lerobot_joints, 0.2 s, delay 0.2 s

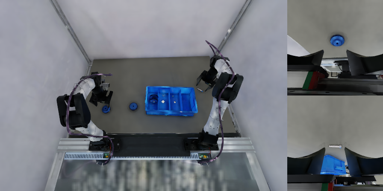R joints -16 135 116 -70 1 28, 420 -406 33, 0 -1 -100, -69 -73 1, 71. L joints 6 97 67 -60 -1 15, 262 347 70, -1 3 -100, -16 -99 -2, 83. Camera -103 19 855, 48 4 -87, 0 -100 -4
{"right_j1.pos": -15.8, "right_j2.pos": 135.4, "right_j3.pos": 115.6, "right_j4.pos": -70.2, "right_j5.pos": 0.5, "right_j6.pos": 27.9, "right_grip.pos": 84, "left_j1.pos": 5.9, "left_j2.pos": 97.0, "left_j3.pos": 66.8, "left_j4.pos": -60.5, "left_j5.pos": -1.1, "left_j6.pos": 14.9, "left_grip.pos": 98}

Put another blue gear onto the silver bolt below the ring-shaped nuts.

{"right_j1.pos": -12.1, "right_j2.pos": 134.7, "right_j3.pos": 117.5, "right_j4.pos": -73.0, "right_j5.pos": 0.5, "right_j6.pos": -21.9, "right_grip.pos": 85, "left_j1.pos": 5.8, "left_j2.pos": 97.0, "left_j3.pos": 66.0, "left_j4.pos": -60.0, "left_j5.pos": 0.2, "left_j6.pos": 15.7, "left_grip.pos": 100}
